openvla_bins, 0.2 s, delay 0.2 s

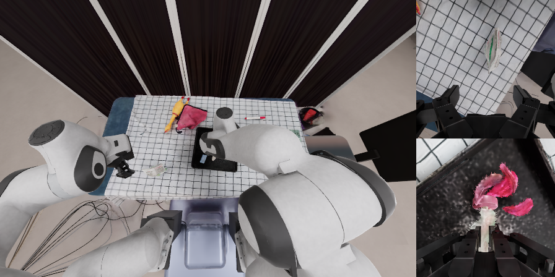R 73 21 856, 2 39 92, 77 58 -26, 10. L -344 110 591, 0 38 92, 44 83 -34, 75. Camera 852, 0 -38 -92

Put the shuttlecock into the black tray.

128 130 132 128 128 128 30 128 128 128 128 128 128 225
